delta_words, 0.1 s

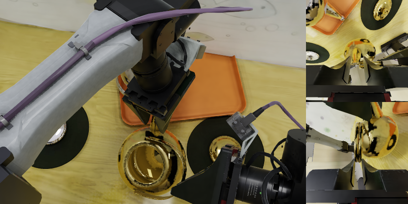R 48 537 59, -92 25 30, 35 88 32, 19. L 5 537 177, 23 96 -14, 80 -27 -54, 36. Camera 699, 0 93 37, 100 0 0

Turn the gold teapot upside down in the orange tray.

R left 1 up 2 near 2 ccw 1 tipleft 1 close 19 L left 2 up 3 tipaway 1 tipright 1 open 1
